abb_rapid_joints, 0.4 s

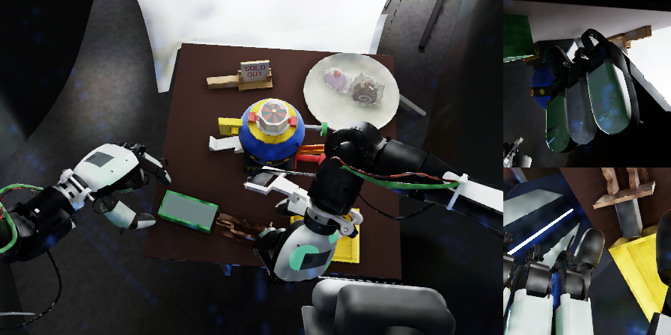R joints -11 -76 59 38 -87 147, 282 -15 71, 31 -16 -94, 94 -10 33, 46, tips 45 107 70, 47 36 75, 21 76 6, 35 74 -10, 48 73 -25. L joints 83 -46 56 -7 -67 22, 331 210 40, -20 -84 -50, 97 -23 0, 59, tips 30 -112 75, 31 -27 78, 20 -73 13, 36 -71 1, 49 -73 -16. Camera 131 19 767, 35 3 -94, 7 -100 0
T_ROB_R: MoveAbsJ [-11.1,-76.3,59.2,38.4,-87.4,147.1], vmax, fine, tool0;
T_ROB_R: g_MoveTo 46.3;
T_ROB_R: Set_thumb [44.6,106.9,69.8];
T_ROB_R: Set_index [47.2,36.1,75.1];
T_ROB_R: Set_middle [21.5,75.9,5.6];
T_ROB_R: Set_ring [34.7,73.5,-10.4];
T_ROB_R: Set_little [48.1,72.5,-25.0];
T_ROB_L: MoveAbsJ [83.1,-45.6,55.8,-6.9,-66.6,22.2], vmax, fine, tool0;
T_ROB_L: g_MoveTo 59.0;
T_ROB_L: Set_thumb [29.9,-112.2,75.0];
T_ROB_L: Set_index [30.6,-27.2,78.2];
T_ROB_L: Set_middle [19.9,-73.1,13.3];
T_ROB_L: Set_ring [35.8,-71.5,1.3];
T_ROB_L: Set_little [49.0,-72.8,-15.8];

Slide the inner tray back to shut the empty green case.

T_ROB_R: MoveAbsJ [-12.8,-80.9,63.4,41.7,-87.8,152.7], vmax, fine, tool0;
T_ROB_R: g_MoveTo 42.9;
T_ROB_R: Set_thumb [44.6,107.3,69.9];
T_ROB_L: g_MoveTo 66.0;
T_ROB_L: Set_thumb [29.9,-111.6,75.0];
T_ROB_L: Set_index [30.7,-27.8,78.2];
